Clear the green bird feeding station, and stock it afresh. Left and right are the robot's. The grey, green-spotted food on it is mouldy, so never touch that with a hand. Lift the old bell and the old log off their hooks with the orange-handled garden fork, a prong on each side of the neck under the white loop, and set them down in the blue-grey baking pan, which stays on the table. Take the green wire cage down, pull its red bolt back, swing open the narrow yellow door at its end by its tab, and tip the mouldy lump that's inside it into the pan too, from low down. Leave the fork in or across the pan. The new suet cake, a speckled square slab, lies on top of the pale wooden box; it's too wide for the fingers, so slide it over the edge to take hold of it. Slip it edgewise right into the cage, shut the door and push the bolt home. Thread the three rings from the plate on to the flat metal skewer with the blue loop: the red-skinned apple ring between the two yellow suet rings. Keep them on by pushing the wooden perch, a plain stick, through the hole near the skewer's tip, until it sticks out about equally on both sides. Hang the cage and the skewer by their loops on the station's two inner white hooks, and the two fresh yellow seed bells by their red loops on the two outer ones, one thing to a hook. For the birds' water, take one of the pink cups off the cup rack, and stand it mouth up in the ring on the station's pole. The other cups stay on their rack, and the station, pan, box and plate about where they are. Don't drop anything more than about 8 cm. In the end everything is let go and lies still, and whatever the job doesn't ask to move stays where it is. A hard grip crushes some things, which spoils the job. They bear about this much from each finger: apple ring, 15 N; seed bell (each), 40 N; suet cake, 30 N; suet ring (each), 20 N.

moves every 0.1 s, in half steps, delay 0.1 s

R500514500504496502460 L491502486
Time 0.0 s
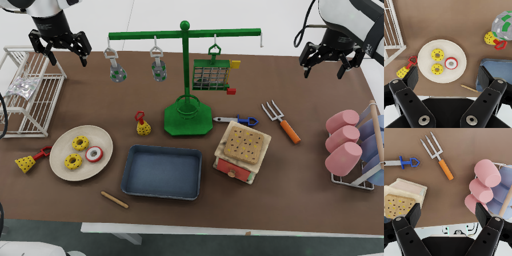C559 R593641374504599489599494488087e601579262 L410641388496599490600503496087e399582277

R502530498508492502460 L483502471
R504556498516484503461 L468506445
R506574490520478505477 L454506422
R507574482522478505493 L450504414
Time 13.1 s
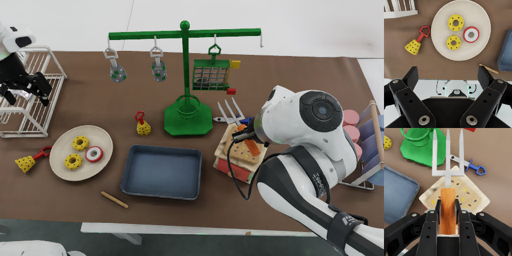C559 R537663342486590541594498535024e607585215 L389644355496599490600503496087e397581242

R434450461
R426452465500500506490
R419452470
R405458482
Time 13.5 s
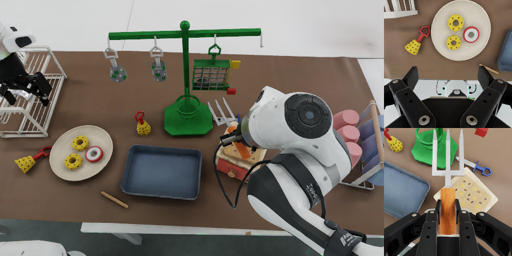C559 R529657337486590542594498534024e607586214 L389644355496599490600503496087e397581242

R398466499
R393474515496500504490
R391482529
R392484541
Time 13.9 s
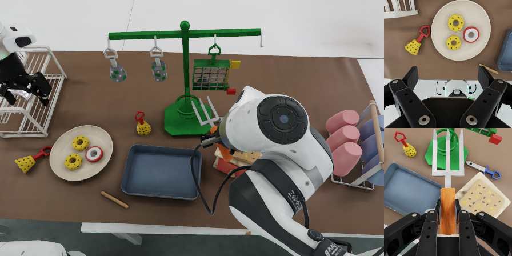C559 R516653335485589543594499534024e603584217 L389644355496599490600503496087e397581242

R392484543
R416486536
R415484534498500502490
R413482534
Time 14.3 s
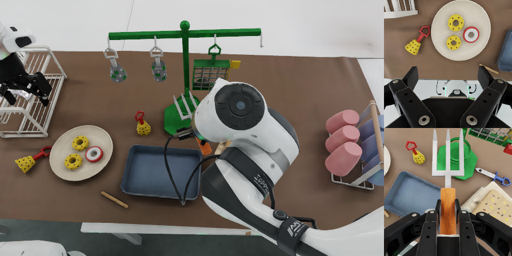C559 R502652340485589542594500533024e596581228 L389644355496599490600503496087e397581242

R403480534
R419482526
R415482530496500502490
R411482532
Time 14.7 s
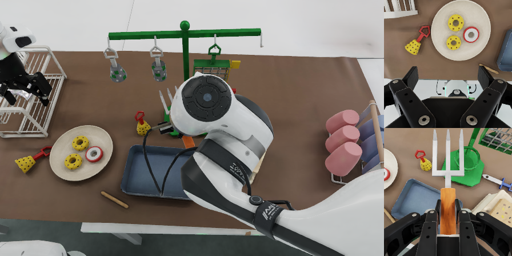C559 R492651343486589543595499533024e591579239 L389644355496599490600503496087e397581242

R401482534498502502490
R415484528
R411486528
R409486532
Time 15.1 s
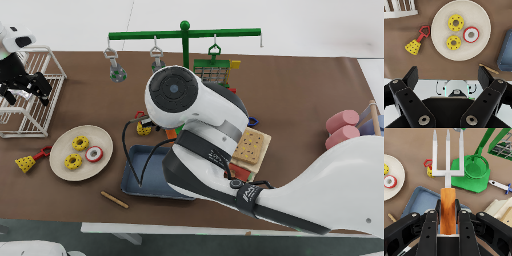C559 R481650347487589544595499531024e587579251 L389644355496599490600503496087e397581242

R399484533
R413488524494498504490
R409490526494498504490
R413492526494498502490
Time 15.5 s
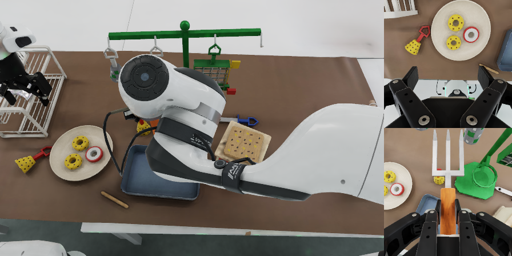C559 R471648352487588545595499530024e583582264 L389644355496599490600503496087e397581242

R413490524
R423492515
R433494519
R447496520
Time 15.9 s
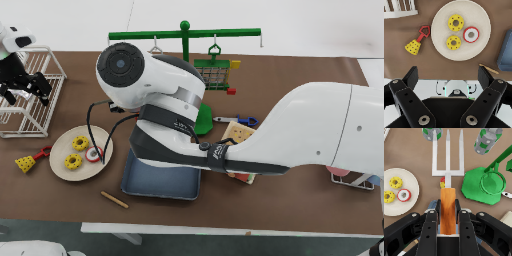C559 R461647357486589544595500530024e579586276 L389644355496599490600503496087e397581242

R457494520
R463494516
R464494510
R468496503
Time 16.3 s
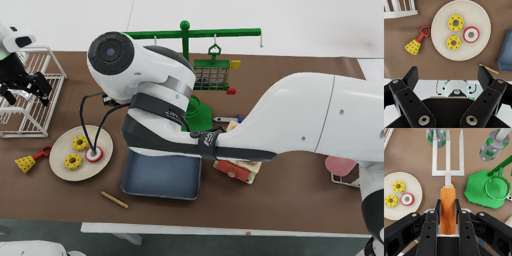C559 R458646361486589543596501529024e576590281 L389644355496599490600503496087e397581242

R470496503
R474496507
R476496509
R478496505
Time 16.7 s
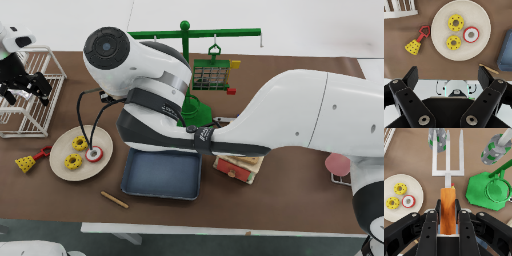C559 R456646363486589543596501529024e574591283 L389644355496599490600503496087e397581242

R478498499
R480498493
R482498491
R482498491
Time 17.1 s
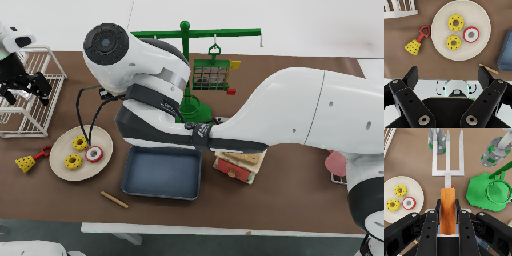C559 R455646364486589543596502528024e573592285 L389644355496599490600503496087e397581242

R484498491
R486500493
R490500494
R496500500
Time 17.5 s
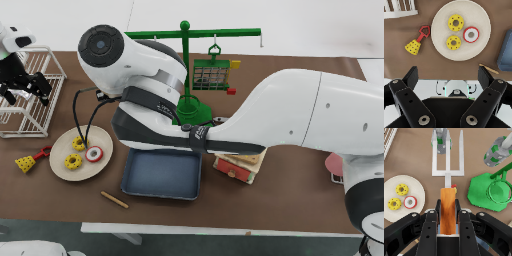C559 R454645363486589543596501530024e572593284 L389644355496599490600503496087e397581242

hold
hold
hold
hold
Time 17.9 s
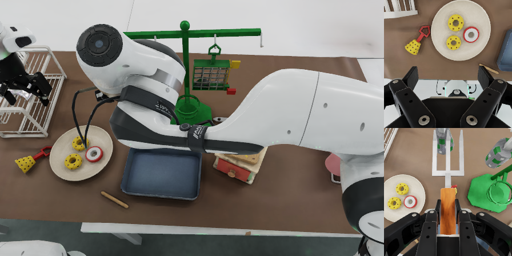C559 R453645363486589543595500531024e572593285 L389644355496599490600503496087e397581242

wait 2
R500500502
R498500504
R495500514502500502490
R491500526
R486500541
R480502549
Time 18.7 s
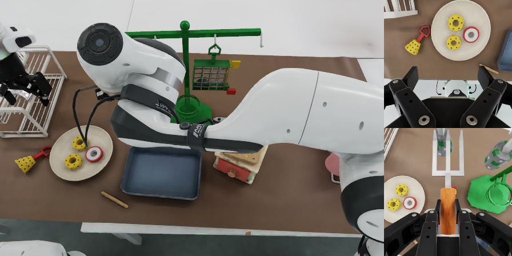C559 R453645365486589543595500531024e571594286 L389644355496599490600503496087e397581242

R474502555
R473502559
R470502555
R472500551
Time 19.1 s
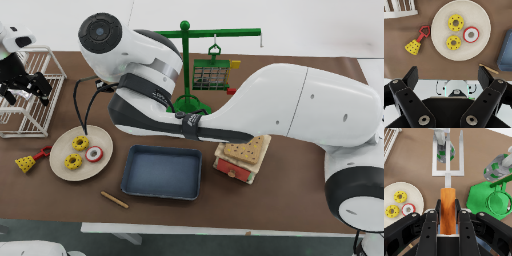C559 R452645373486589544595500531024e568598290 L389644355496599490600503496087e397581242

R476500541
R479498531
R483490519
R486484509
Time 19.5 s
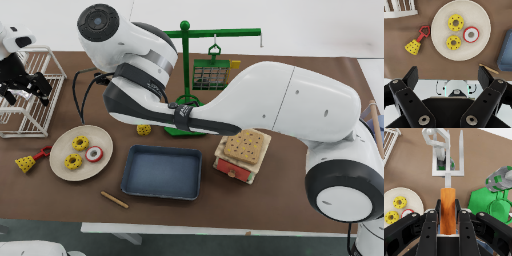C559 R449646379486589543595500531024e564603293 L389644355496599490600503496087e397581242

R490470502
R492462500
R494456500
R494456502
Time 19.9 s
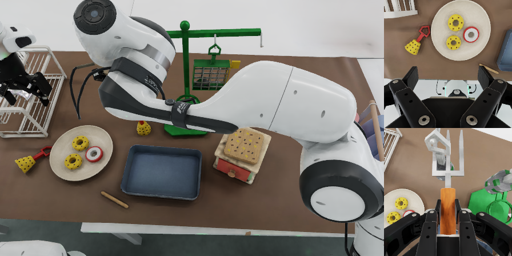C559 R449643379486589543595500531024e562605293 L389644355496599490600503496087e397581242

R492464502
R492472502
R490482502
R490488502
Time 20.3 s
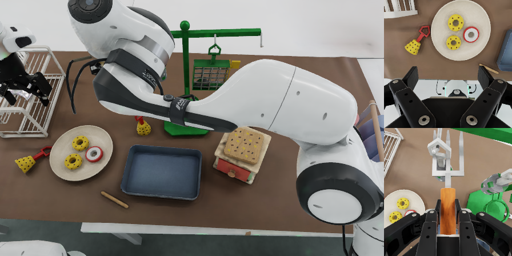C559 R449638379486589543595500531024e560605293 L389644355496599490600503496087e397581242

R492490498
R492490496
R494486490
R493484484
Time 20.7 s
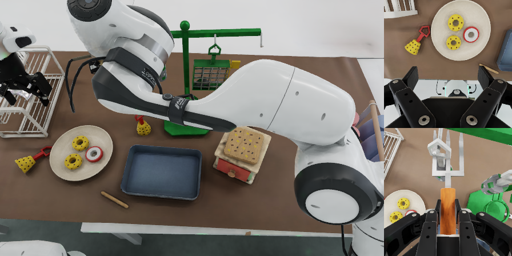C559 R449638379486589543595500531024e560606293 L389644355496599490600503496087e397581242

R495480478
R497478472
R500478462
R502478452
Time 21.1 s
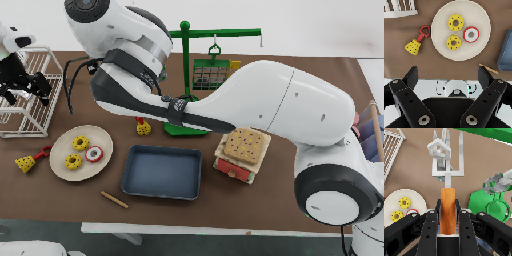C559 R448637378485589543595500532024e560606292 L389644355496599490600503496087e397581242

R505484442
R507488434
R509492438
R512496445
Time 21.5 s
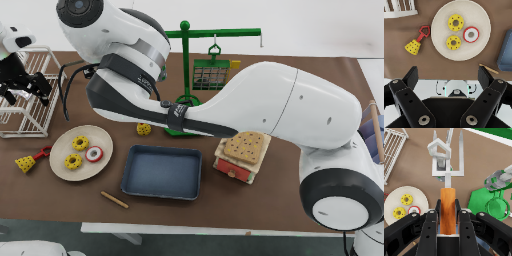C559 R447635373486589544594499533024e561603290 L389644355496599490600503496087e397581242

R516506447498502504490
R520516447498498504490
R527530433498494506490
R536542418498492506490
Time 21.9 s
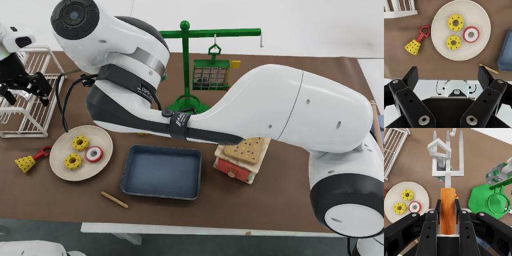C559 R447636367485589544594498535024e563599288 L389644355496599490600503496087e397581242

R541540424498494504490
R550544418498494502490
R552548414498494502490
R550548416498492502490
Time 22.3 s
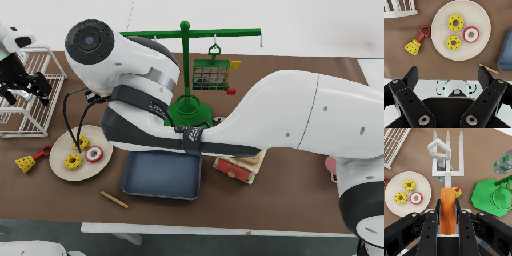C559 R449642358482589542591499541024e571593283 L389644355496599490600503496087e397581242

R552552414500492502490
R556554413500490502490
R554552419500490502490
R558554419502488502490
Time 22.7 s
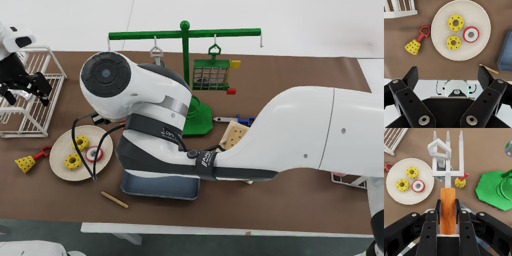C559 R452648347479589540589500546024e576587275 L389644355496599490600503496087e397581242

R561554421502488502490
R559550427502490502490
R561552427502492502490
R561552425502492502490
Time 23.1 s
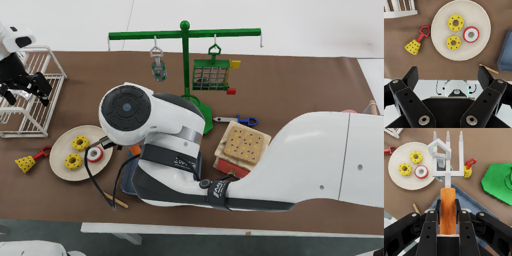C559 R455656335475589538584501554024e581583265 L389644355496599490600503496087e397581242

R559548431502492502490
R559550431502492502490
R561550431504492502490
R557546437504492502490
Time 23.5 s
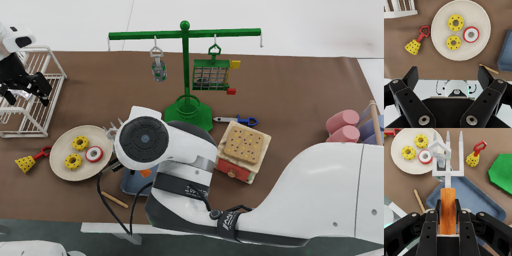C559 R459663324473590535580500560024e584580256 L389644355496599490600503496087e397581242

R553546442504494504490
R550542450502496504490
R546538460502498504490
R543530472
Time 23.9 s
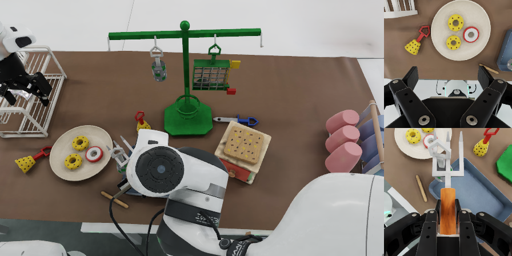C559 R463670314471590534576500566024e586579248 L389644355496599490600503496087e397581242

R537526482502502506490
R534522490502502506490
R530522497502504506490
R528520499500504506490
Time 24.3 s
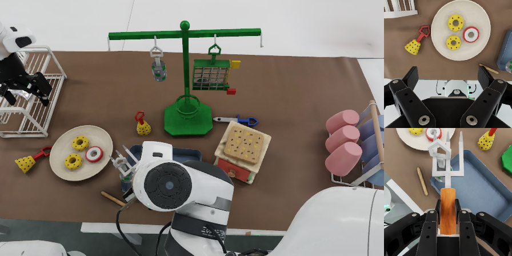C559 R465674310471590533574499568024e587579245 L390644355496599490600503496087e397581242

R528518501500506506490
R524518503502506506490
R522518503502506506490
R522516505502506506490
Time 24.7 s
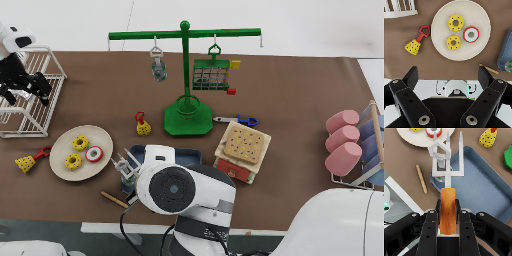C559 R466677309470589533573499568024e587579245 L390644355496599490600503496087e397581242

R520512505502506504490
R520508507502506504490
R518504507502506504490
R518504507502506504490
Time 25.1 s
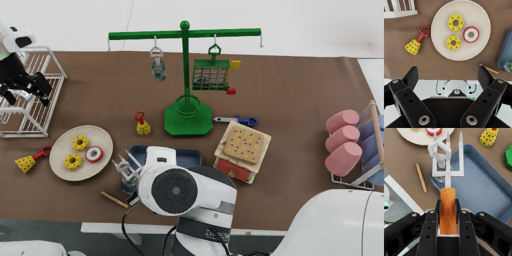C559 R466678309470589533573500568024e587579245 L390644355496599490600503496087e397581242

R518504507502506504490
R518504509502508504490
R516500509502508504490
R512496507502506504490
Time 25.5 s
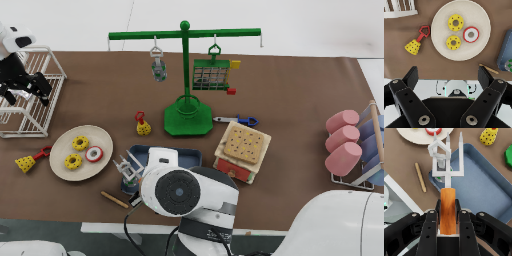C559 R468679309469589533573500568024e587579245 L390644355496599490600503496087e397581242

R506494502
R502496498
R498498496
R496500496
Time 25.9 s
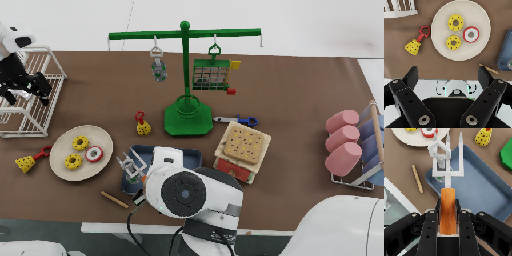C559 R469678310469588535575500566024e588579242 L390644355496599490600503496087e397581242

R496502496
R496502498
R496502498
R496502498
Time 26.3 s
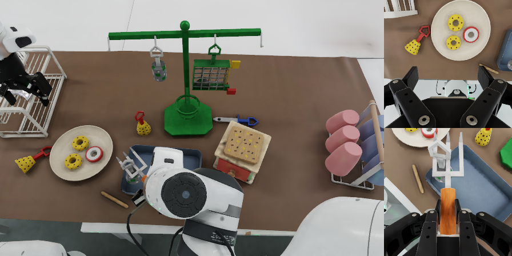C559 R469678310469588535575500566024e588579242 L390644355496599490600503496087e397581242

R496502500
R496502500
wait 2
R498508500
R498514500500500502490
R500530500
R502544500504500504490
R502560502
R502570502
R500572502
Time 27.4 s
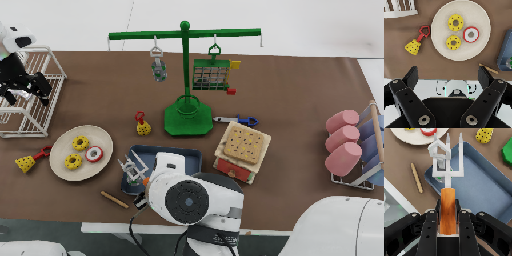C559 R470684310468587537576500565024e587579244 L390644355496599490600503496087e397581242

R496568502
R494558502
R492548502
R492540500
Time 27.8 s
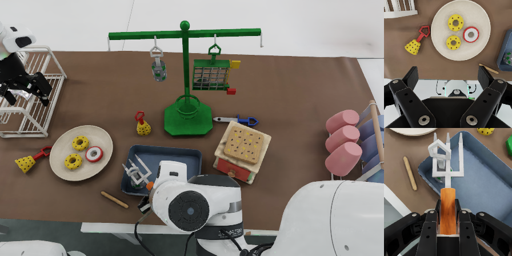C559 R470693310468587538576499565024e584580251 L390644355496599490600503496087e397581242

R490534500
R488526503
R486520503
R488512505
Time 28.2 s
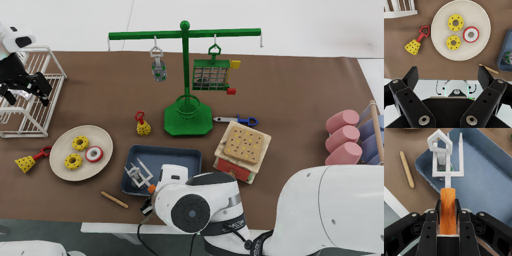C559 R471698309468587537576500565024e583581257 L390644355496599490600503496087e397581242

R490506506
R496504502
R502502498
R513502485
